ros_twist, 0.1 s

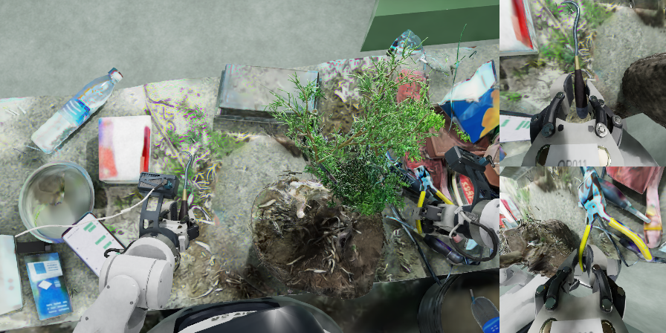R 280 -341 131, 29 44 -85, -28 -81 -51, 13. L 342 92 76, 55 -28 -79, -23 -96 17, 21. Camera 130 -12 1257, 24 -3 -97, -11 -99 0

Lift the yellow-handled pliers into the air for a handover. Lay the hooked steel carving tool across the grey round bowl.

right_twist: {linear: {x: 0.160, y: 0.072, z: 0.082}, angular: {x: 0.99, y: -0.23, z: -0.39}}
right_gripper: {position: 0.000}
left_twist: {linear: {x: 0.052, y: 0.177, z: 0.065}, angular: {x: -0.23, y: -0.27, z: -0.36}}
left_gripper: {position: 0.000}
